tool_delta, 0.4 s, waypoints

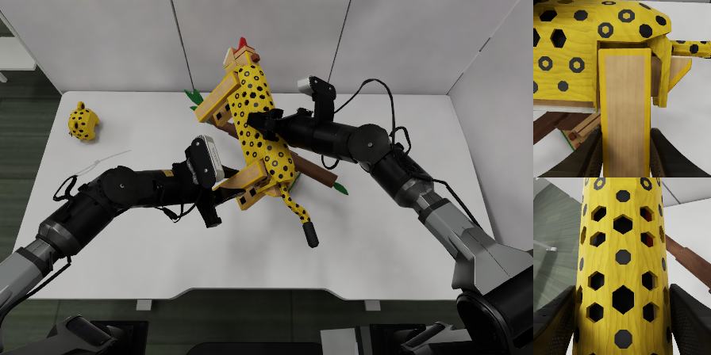R 8 549 379, -73 44 52, 64 70 32, 62. L -50 585 268, 73 60 33, 32 13 -94, 31. Camera 856, 1 90 43, 100 -2 0

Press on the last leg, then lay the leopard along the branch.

R499497500501499501459 L498501500499498499469
